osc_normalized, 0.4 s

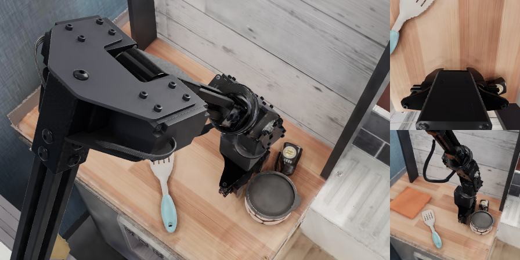R 303 -42 23, 0 -1 -100, 100 -5 0, 34. Camera 41 -163 669, 38 29 -88, 62 -79 0

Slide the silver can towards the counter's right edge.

[-0.009, -0.108, 0.001, 0.000, 0.000, 0.000, -0.30]
